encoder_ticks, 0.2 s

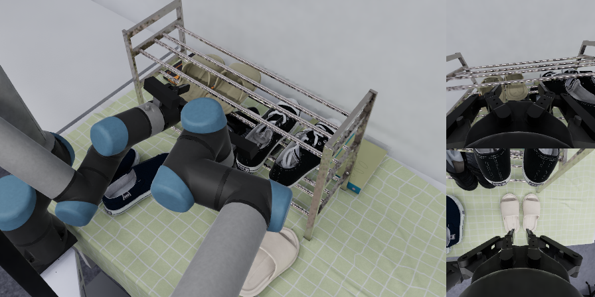R joints -164 -111 125 -108 -99 16, 303 -109 261, 10 -13 -99, 0 -99 13, 28. L joints -244 -97 146 -198 -32 -23, 468 113 330, 96 -5 -28, -7 -100 -7, 85. Camera -90 -412 1065, 49 40 -78, 63 -78 0
184,790,3469,825,926,2225,28,-733,944,3713,-206,1680,1786,85

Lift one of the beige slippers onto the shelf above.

184,790,3469,825,926,2225,28,-760,1069,3698,-369,1745,1792,85
